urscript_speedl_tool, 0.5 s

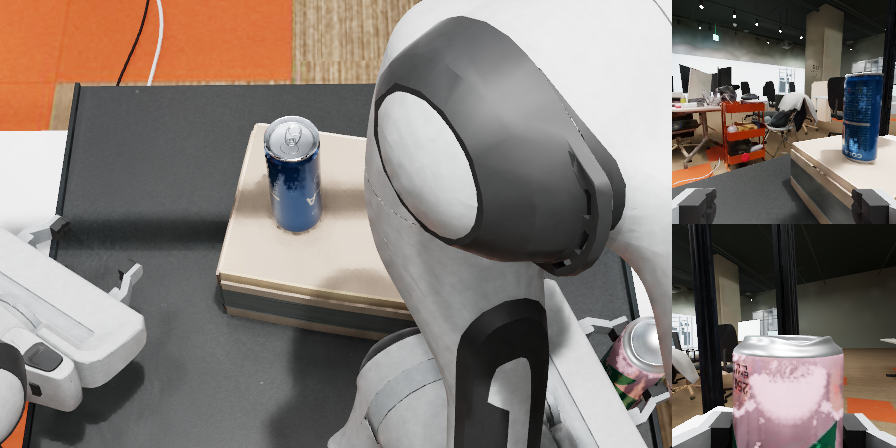R 268 841 339, 92 0 38, 38 6 -92, 52. L -233 850 457, 54 16 83, 84 -1 -54, 76. Camera 1000, 0 87 50, 100 0 0

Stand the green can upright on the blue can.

speedl(in_tool([0.044, -0.116, -0.042, 0.43, -0.05, 0.19]), a=5) # right
rq_move(101) # right
speedl(in_tool([0.000, 0.002, 0.000, 0.00, 0.00, 0.00]), a=5) # left
rq_move(0) # left
